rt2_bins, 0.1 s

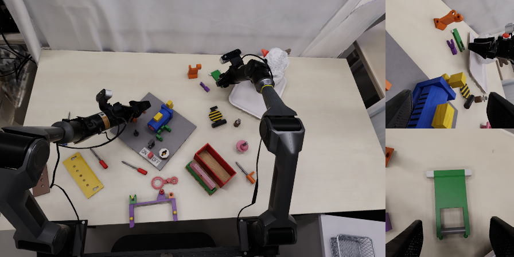R 597 -241 56, 47 21 -86, 50 -86 7, 61. L 406 92 121, 58 -73 -37, -18 -55 81, 69. Camera -3 0 859, 41 -11 -91, -2 -99 11

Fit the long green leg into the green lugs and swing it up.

0 128 128 128 129 129 129 97 128 128 128 128 128 128 79
